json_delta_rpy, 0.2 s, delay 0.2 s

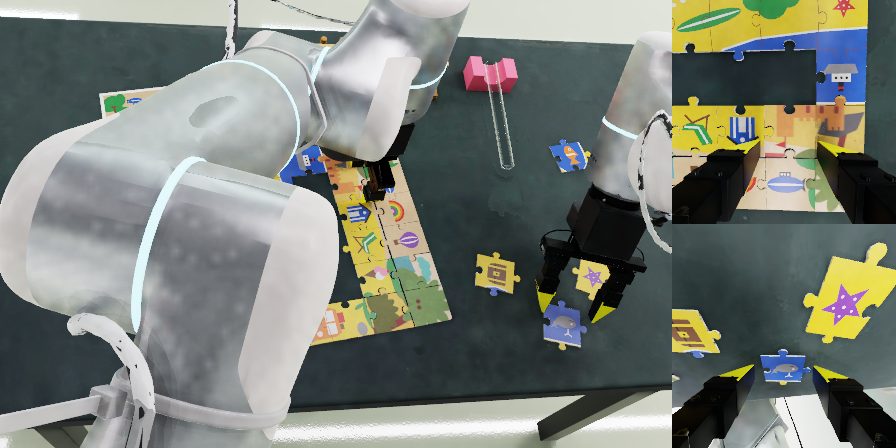R 471 -272 26, -49 12 -86, -23 -97 0, 65. L 685 0 15, -1 0 -100, 99 15 -1, 58. Camera 145 206 850, 48 -16 -86, -7 -99 15

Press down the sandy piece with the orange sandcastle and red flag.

{"left": {"position": {"x": -0.5, "y": 0.0, "z": -0.2}, "grip": 0.70}}
